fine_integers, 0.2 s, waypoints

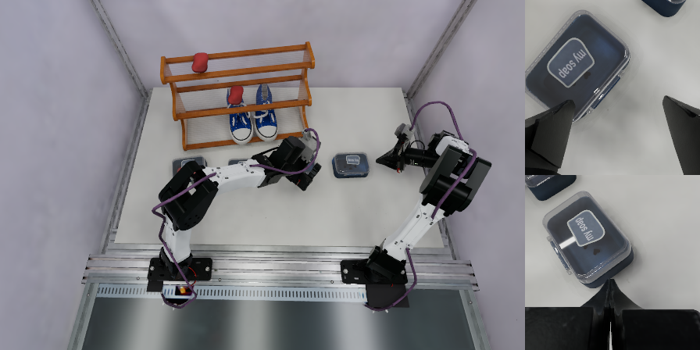R 374 -367 69, 43 81 -41, 84 -52 -15, 0. L 321 -85 73, 48 -58 -66, -73 -68 6, 94. Camera -163 29 960, 47 2 -88, 2 -100 -1
37430,-36659,6919,-19808,-9771,-11620,0,32139,-8502,7308,23591,-9950,10303,9434

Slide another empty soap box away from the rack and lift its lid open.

37400,-36666,6936,-19869,-9597,-11518,0,33375,-14229,8766,21128,-11964,10698,9440
